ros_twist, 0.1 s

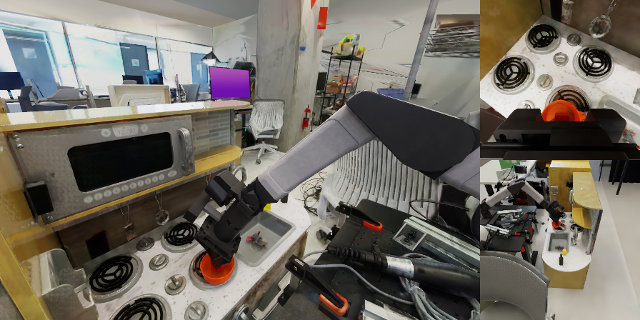R 531 181 54, 47 31 -83, 56 -83 0, 26. Camera 228 402 481, 67 -64 -36, -69 -73 2

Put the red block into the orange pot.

twist: {linear: {x: 0.000, y: 0.000, z: 0.000}, angular: {x: 0.00, y: 0.00, z: 0.00}}
gripper: {position: 0.015}
